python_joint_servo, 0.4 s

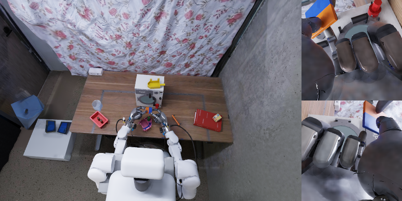R joints -80 -9 -10 -116 18 -3 11, 472 -12 205, 21 96 17, -85 9 52, 27, tips -62 -143 232, -62 -180 230, -25 -141 141, -5 -144 132, 11 -151 128. L joints 81 -2 5 -121 4 9 -14, 479 29 222, 23 -97 7, 84 16 -52, 3, tips -63 157 210, -65 172 215, -35 149 125, -21 153 116, -2 162 108. Camera -126 -21 1383, 52 2 -86, 7 -100 2
right.servo_j([-1.403, -0.158, -0.176, -2.020, 0.314, -0.057, 0.200])
right.gripper.move(0.027)
right.move_thumb(-0.062, -0.143, 0.232)
right.move_index(-0.062, -0.180, 0.230)
right.move_middle(-0.025, -0.141, 0.141)
right.move_ring(-0.005, -0.144, 0.132)
right.move_little(0.011, -0.151, 0.128)
left.servo_j([1.421, -0.027, 0.084, -2.113, 0.070, 0.150, -0.245])
left.gripper.move(0.003)
left.move_thumb(-0.063, 0.157, 0.210)
left.move_index(-0.065, 0.172, 0.215)
left.move_middle(-0.035, 0.149, 0.125)
left.move_ring(-0.021, 0.153, 0.116)
left.move_little(-0.002, 0.162, 0.108)

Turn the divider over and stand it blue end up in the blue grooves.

right.servo_j([-1.391, -0.152, -0.192, -2.013, 0.307, -0.061, 0.196])
right.gripper.move(0.000)
right.move_thumb(-0.054, -0.155, 0.227)
right.move_index(-0.057, -0.168, 0.225)
left.gripper.move(0.000)
left.move_thumb(-0.063, 0.157, 0.211)
